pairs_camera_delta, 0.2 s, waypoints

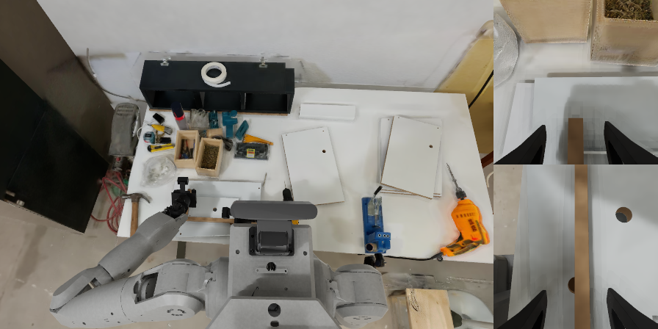R -58 240 1373, -57 29 77, 6 -92 39, 50. L -264 120 1432, 3 -35 94, 100 3 -2, 49. Camera 1440, -1 -39 -92

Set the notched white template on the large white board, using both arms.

R: position x=+14 y=-20 z=-42 rotation rx=+0.2 ry=-0.3 rz=-0.4 grip=+1 | L: position x=-2 y=-2 z=-47 rotation rx=-0.6 ry=+0.3 rz=+0.6 grip=+1
